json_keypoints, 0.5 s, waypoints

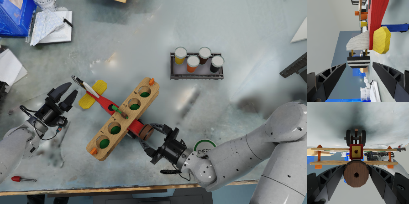R 327 20 139, 62 74 -26, -77 64 0, 58. L 510 298 143, 77 -64 0, 0 1 -100, 82. Camera 120 6 1026, 34 -2 -94, -5 -100 0
{"right": {"points": [252.9, -68.7, 170.6, 357.1, -4.9, 139.1, 297.5, 45.1, 139.3]}, "left": {"points": [418.2, 375.1, 143.6, 510.2, 298.3, 92.5, 510.1, 297.8, 194.1]}}

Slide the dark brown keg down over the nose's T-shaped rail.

{"right": {"points": [253.9, -68.6, 165.0, 342.4, 8.4, 133.6, 314.2, 32.1, 133.7]}, "left": {"points": [418.4, 375.3, 143.5, 510.4, 298.4, 91.6, 510.3, 297.8, 194.6]}}
